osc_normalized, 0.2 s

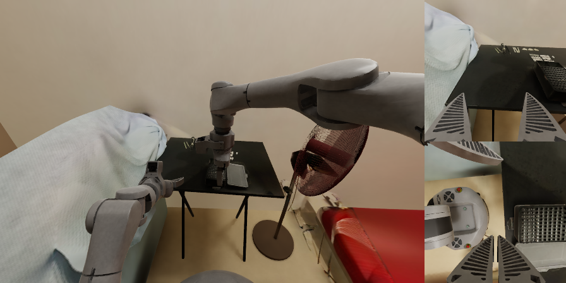R 419 -8 91, 0 0 -100, 99 -14 0, 7. L 441 216 83, 84 0 -54, 0 -100 0, 119. Base. Camera -116 26 598, 86 0 -50, 0 -100 0

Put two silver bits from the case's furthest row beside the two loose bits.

[0.000, 0.000, 0.000, 0.000, 0.000, 0.000, 0.87, 0.000, 0.000, 0.000, 0.000, 0.000, 0.000, -0.98, 0.061, 0.018, 0.000]
